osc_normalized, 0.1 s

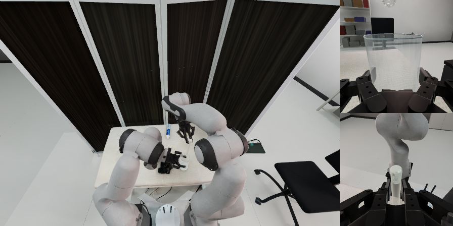R 347 -157 367, -81 -26 -53, -31 95 1, 18. L 327 -153 89, -21 -97 -12, -98 22 1, 71. Camera -122 -7 1097, 71 -3 -71, -3 -100 1

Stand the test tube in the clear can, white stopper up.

[-0.002, 0.011, -0.018, 0.003, 0.013, -0.007, 1.00, -0.001, 0.000, -0.007, 0.000, 0.000, 0.000, 0.27]
